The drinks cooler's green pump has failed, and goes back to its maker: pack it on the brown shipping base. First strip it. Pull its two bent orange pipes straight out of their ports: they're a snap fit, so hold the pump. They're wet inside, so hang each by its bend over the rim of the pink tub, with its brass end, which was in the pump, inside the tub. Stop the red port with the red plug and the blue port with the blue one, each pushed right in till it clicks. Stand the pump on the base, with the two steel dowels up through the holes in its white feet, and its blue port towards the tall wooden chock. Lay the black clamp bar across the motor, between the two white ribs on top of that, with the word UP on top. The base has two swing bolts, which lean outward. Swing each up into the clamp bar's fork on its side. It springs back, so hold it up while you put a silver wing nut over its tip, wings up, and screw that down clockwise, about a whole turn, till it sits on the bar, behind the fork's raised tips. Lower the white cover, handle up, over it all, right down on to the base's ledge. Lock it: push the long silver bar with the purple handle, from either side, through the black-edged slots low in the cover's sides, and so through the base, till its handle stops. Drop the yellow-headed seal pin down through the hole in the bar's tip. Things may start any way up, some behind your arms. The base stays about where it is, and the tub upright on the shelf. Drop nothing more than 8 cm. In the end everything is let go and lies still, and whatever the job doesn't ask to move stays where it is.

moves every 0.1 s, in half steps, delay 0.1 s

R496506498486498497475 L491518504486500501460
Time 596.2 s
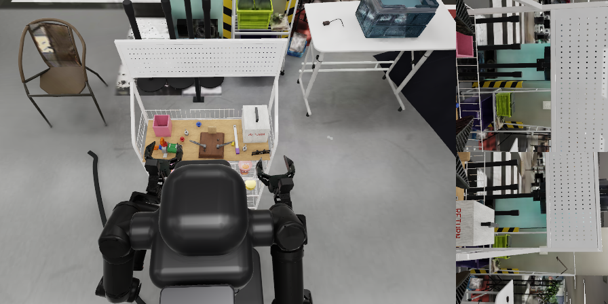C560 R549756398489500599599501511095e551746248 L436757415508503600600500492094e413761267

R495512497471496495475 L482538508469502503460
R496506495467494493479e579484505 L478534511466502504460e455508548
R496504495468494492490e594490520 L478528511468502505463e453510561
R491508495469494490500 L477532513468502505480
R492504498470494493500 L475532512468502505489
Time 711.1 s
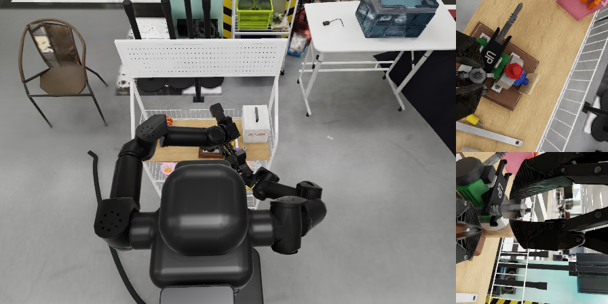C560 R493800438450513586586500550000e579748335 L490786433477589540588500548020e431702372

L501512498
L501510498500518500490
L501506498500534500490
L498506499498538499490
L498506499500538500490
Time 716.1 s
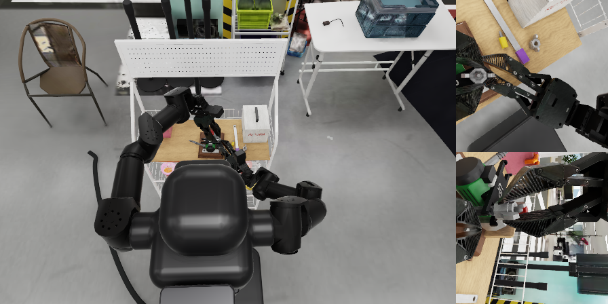C560 R493800438450513586586500550000e579748335 L491788432541589478451500413020e431706371

L499504502
L501504503
L501504503
L499504502
L499504502
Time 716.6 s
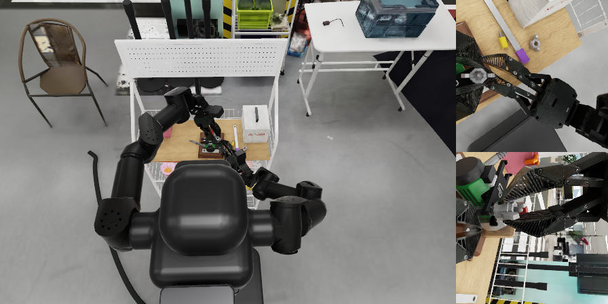C560 R493800438450513586586500550000e579748335 L491788432541589478451500413020e432706371

L499504502
L499504502
L499504502
L499504502500500500533
L499504502500500500533
L502504501500498500528
L501502498499500502512
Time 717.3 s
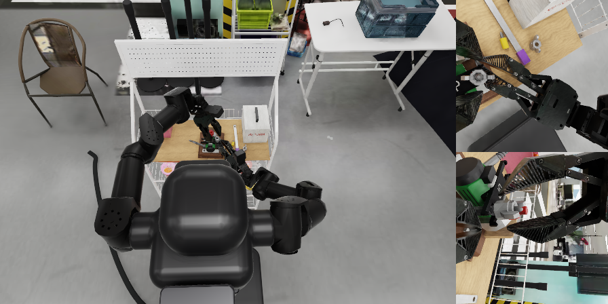C560 R493800438450513586586500550000e579748335 L491789432541589478452501412045e432707371

hold
hold
hold
L501504498
L501502498500484500500
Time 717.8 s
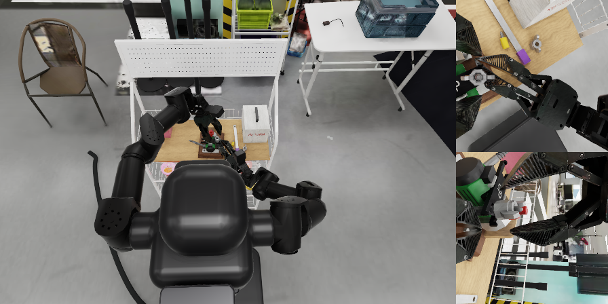C560 R493800438450513586586500550000e579748335 L491789432540589478452500412051e431706371

L500500500502466501500
L498494495499464502500
L507496488499466502500
L505498491500464500500
L503494495500466500500e460494494
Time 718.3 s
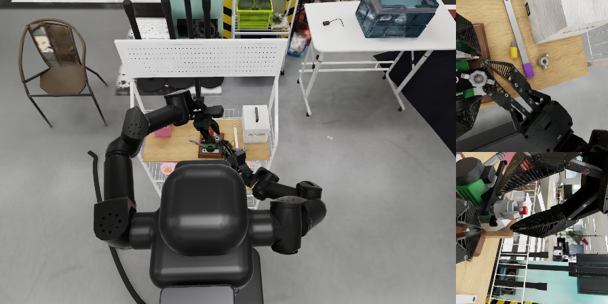C560 R493800438450513586586500550000e579748335 L491789433544589492481501402051e419698372

L503496495499466502500e469504494
L507496495498462499500
L506496494498462499500
L502498496500464500500
L502498496500464500500
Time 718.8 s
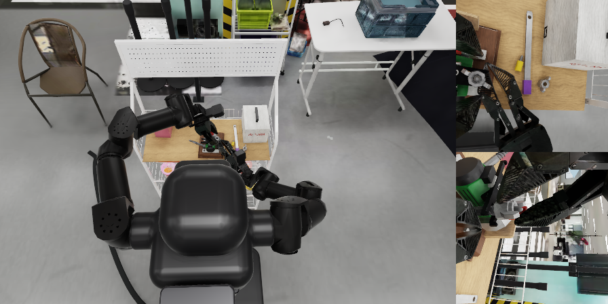C560 R493800438450513586586500550000e579748335 L491788433544590508516501401051e412698371

L500500496499464502500
L500498496499464502500
L502498496498462499500
L501498498498462499500e498540495
L499500497498462499500e501544494
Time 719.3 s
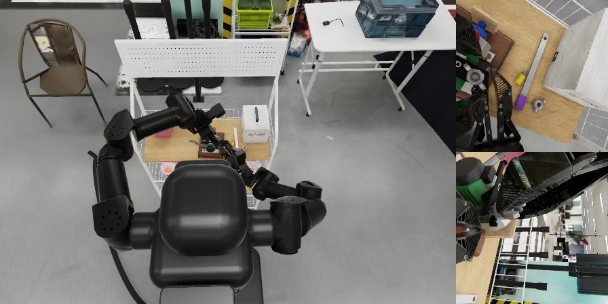C560 R493800438450513586586500550000e579748335 L491788433537590522549501413051e411702370

L505500496498462499500
L501500498498462499500
L503500499498464499500
L500500500497464501500
L503500499498462499500
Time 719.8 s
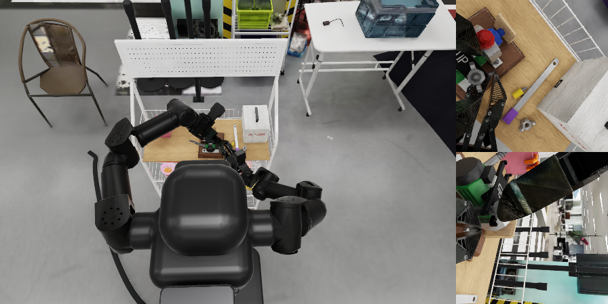C560 R493800438450513586586500550000e579748335 L490788433527590533576501435051e412711369

L501500498498462499500
L500502496498462499500
L504500497498464499500
L505502496498464499500
L505500496498462499500
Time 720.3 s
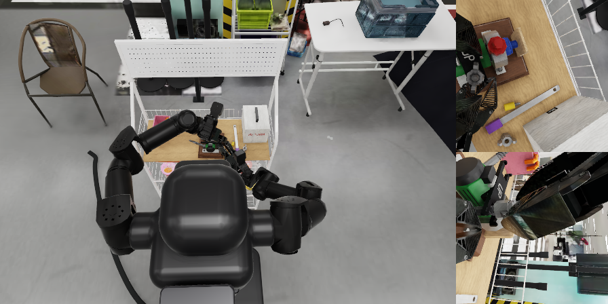C560 R493800438450513586586500550000e579748335 L490787434513591540594501466051e414719367

L503500495498464499500
L505500496498464499500
L505500496498462499500
L506502494498462499500
L503502495498480499500e507496504
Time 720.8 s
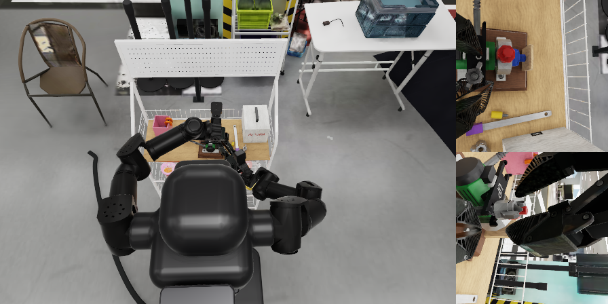C560 R493800438450513586586500550000e579748335 L490787433499591541600501501051e418725365

Le496486507
L493496505
hold
hold
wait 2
L498502499500500500460
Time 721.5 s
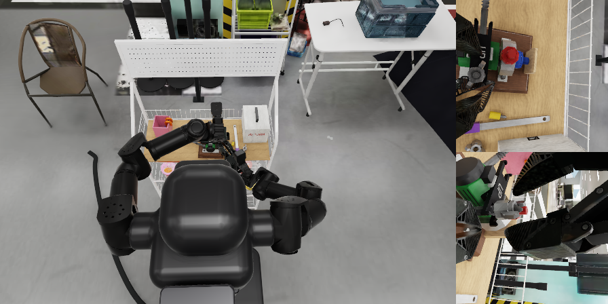C560 R493800438450513586586500550000e579748335 L490787433497591541600500506051e419725365

L496504498500500500460
L496504498500500500460
L498504499500500500473e494490503
L498504499500514500481e484474509
L496504498499530502481
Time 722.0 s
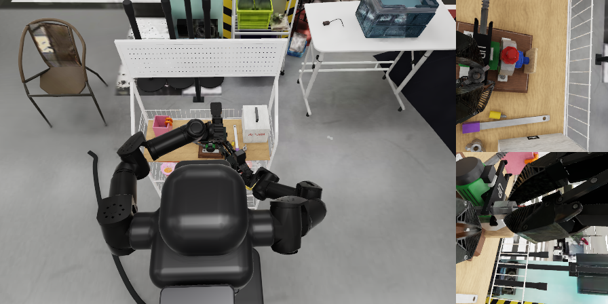C560 R493800438450513586586500550000e579748335 L490787433499591541600500504020e418723365

L494504499499536502481
L496504500499536502490
L496504500501536503490
L496504500501536503490
L494504499499536502490
